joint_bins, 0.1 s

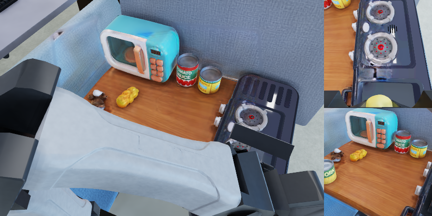R joints -63 88 55 -39 -35 -57, 192 -236 75, 62 3 -78, 0 -100 -4, 41. Camera -17 -184 577, 56 26 -79, 42 -91 0

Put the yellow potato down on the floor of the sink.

129 132 122 139 128 128 123
